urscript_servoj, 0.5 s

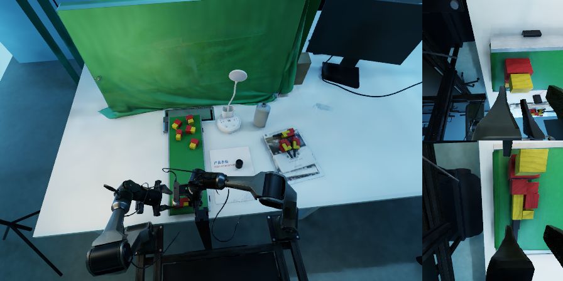R joints 71 108 -81 3 59 -21, 125 84 86, 0 14 -99, 100 -1 0, 46. L joints 4 57 -23 -39 65 -64, 123 186 95, 3 -59 -81, 100 1 3, 57. Camera -173 15 1040, 53 -3 -85, -8 -100 -2
servoj([1.2414, 1.8869, -1.4198, 0.0463, 1.0365, -0.3669]) # right
rq_move(137) # right
servoj([0.0614, 1.0018, -0.4001, -0.6888, 1.1424, -1.1098]) # left
rq_move(110) # left

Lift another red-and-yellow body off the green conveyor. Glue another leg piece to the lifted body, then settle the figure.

servoj([0.8414, 1.8262, -1.4025, 0.0982, 1.0684, -0.4875]) # right
rq_move(107) # right
servoj([-0.1828, 1.2228, -0.6075, -0.4349, 0.5495, -0.6560]) # left
rq_move(96) # left
